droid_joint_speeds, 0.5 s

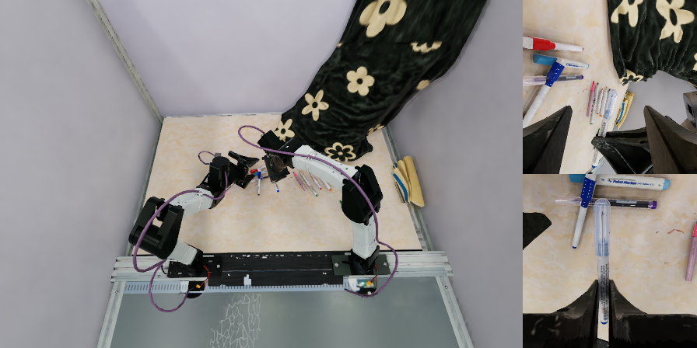R joints 44 113 97 -51 4 26, 313 3 104, 29 22 -93, 32 -94 -13, 11. L joints -25 86 36 24 7 -84, 360 85 118, 76 -48 -43, 35 -26 90, 81. Camera -159 27 963, 50 2 -87, -1 -100 -3

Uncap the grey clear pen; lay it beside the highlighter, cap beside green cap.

[-0.16, -0.08, -0.07, -0.14, -0.52, -0.53, 1.00, -0.27, -0.03, -0.10, 0.07, -0.23, -0.10, 0.17]
